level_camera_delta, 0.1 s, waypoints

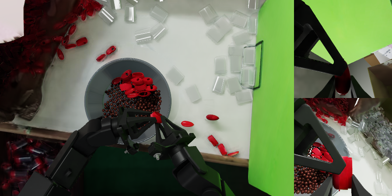R 38 1061 -6, -46 43 78, 59 -51 62, 23. L 13 1062 5, 95 -19 25, -1 78 62, 18. Camera 1298, 0 100 6, 100 0 0

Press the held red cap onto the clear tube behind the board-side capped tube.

R502502501499500500513 L500500500500500499494
